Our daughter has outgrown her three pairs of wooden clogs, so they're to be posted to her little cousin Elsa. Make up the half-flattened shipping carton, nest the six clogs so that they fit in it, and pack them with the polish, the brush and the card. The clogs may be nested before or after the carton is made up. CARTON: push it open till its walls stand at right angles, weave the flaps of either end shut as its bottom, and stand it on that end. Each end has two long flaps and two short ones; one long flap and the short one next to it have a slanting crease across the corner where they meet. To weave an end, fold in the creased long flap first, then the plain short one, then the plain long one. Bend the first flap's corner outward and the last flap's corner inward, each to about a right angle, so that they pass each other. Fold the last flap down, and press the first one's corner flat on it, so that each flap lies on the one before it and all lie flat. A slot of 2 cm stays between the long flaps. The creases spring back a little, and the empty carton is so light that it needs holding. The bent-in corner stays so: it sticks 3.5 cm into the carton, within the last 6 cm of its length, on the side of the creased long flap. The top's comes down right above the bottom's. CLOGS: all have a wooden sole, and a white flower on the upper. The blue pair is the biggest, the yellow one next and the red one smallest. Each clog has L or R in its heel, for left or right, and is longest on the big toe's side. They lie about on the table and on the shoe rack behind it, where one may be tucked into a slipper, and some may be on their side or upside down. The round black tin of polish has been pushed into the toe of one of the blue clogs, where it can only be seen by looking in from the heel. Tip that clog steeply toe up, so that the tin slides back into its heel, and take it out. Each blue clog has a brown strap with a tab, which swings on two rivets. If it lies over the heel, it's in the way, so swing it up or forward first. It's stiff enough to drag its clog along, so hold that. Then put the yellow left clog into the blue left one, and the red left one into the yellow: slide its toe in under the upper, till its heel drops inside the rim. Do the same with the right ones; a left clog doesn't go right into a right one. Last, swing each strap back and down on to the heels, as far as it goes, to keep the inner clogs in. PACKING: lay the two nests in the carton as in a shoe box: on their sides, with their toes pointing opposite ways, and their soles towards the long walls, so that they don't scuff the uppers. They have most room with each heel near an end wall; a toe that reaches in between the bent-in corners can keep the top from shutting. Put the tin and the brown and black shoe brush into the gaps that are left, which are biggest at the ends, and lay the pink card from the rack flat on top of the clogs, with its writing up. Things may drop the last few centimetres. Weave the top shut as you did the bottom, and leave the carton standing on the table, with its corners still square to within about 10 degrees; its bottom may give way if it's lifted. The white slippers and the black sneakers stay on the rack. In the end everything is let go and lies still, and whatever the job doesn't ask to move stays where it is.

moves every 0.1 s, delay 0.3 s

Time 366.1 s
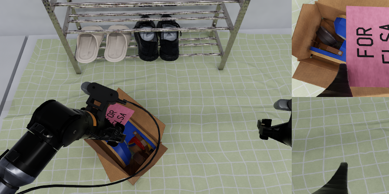C557 R593643322505575566600500492080 L476635314517591537590501457071

L504533509503499499490
L503530509
L503528508
L502525507
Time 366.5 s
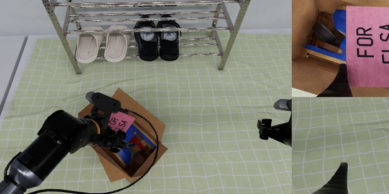C557 R593643322505575566600500492080 L477646314517592536590501457071

L501523506
L501519506
L501515506
L501513506
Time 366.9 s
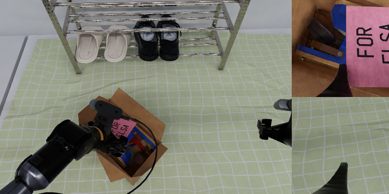C557 R593643322505575566600500492080 L477655315518591537590500457071

L501512505
L500512505
L500513505
L500513505
